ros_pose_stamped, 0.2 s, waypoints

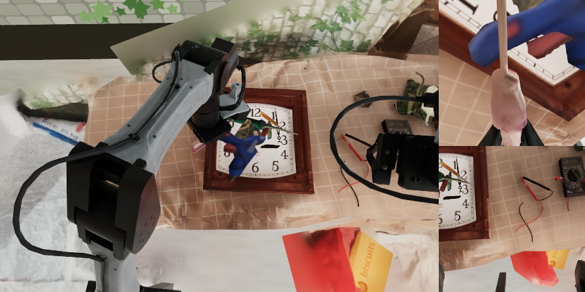R 279 -248 307, 48 -1 -88, 1 -100 1, 98. L 373 73 106, -6 0 -100, -77 -64 4, 15. Camera 101 16 702, 39 4 -92, 10 -99 0
right_pose: {position: {x: 0.2788, y: -0.2478, z: 0.3071}, orientation: {x: 0.969, y: 0.005, z: 0.248, w: 0.004}}
right_gripper: {position: 0.0982}
left_pose: {position: {x: 0.3727, y: 0.0733, z: 0.1057}, orientation: {x: 0.904, y: -0.426, z: -0.026, w: 0.011}}
left_gripper: {position: 0.0155}

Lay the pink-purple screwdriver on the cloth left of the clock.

left_pose: {position: {x: 0.3742, y: 0.1086, z: 0.1107}, orientation: {x: 0.967, y: -0.252, z: -0.039, w: 0.024}}
left_gripper: {position: 0.0000}
